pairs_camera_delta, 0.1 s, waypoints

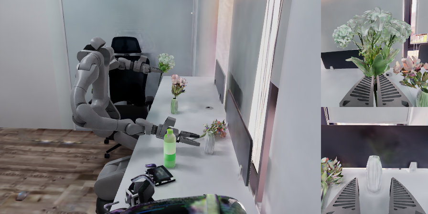R 211 189 1618, 97 23 -2, -10 34 -94, 90. L 16 -293 2322, 98 17 13, 4 46 -89, 5. Camera 809, 0 -94 -34

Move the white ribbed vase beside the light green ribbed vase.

R: position x=+47 y=+8 z=-6 rotation rx=+0.4 ry=+0.4 rz=-0.6 grip=+1 | L: position x=+0 y=+0 z=-1 grip=-5
